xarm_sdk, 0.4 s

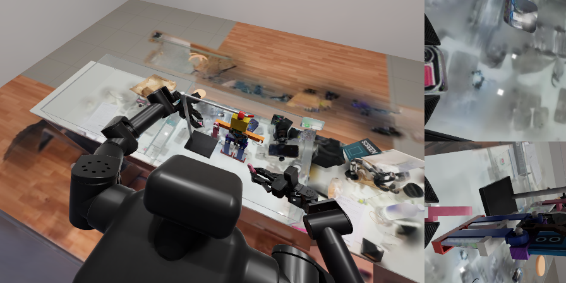R 370 -122 107, 30 83 -47, 93 -37 -7, 20. L 583 266 15, 20 -50 -84, -93 -37 0, 53. Camera 22 -66 894, 46 21 -86, 41 -91 0
right.set_servo_cartesian([369.6, -121.5, 106.8, -171.2, -61.8, 60.5])
right.set_gripper_position(165)
left.set_servo_cartesian([583.1, 265.6, 14.6, 179.9, -32.9, -68.2])
left.set_gripper_position(435)

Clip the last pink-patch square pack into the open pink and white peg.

right.set_servo_cartesian([366.5, -42.2, 145.7, -160.8, -73.4, 43.2])
right.set_gripper_position(0)
left.set_servo_cartesian([563.5, 287.3, 53.7, 181.0, -38.7, -67.1])
left.set_gripper_position(347)
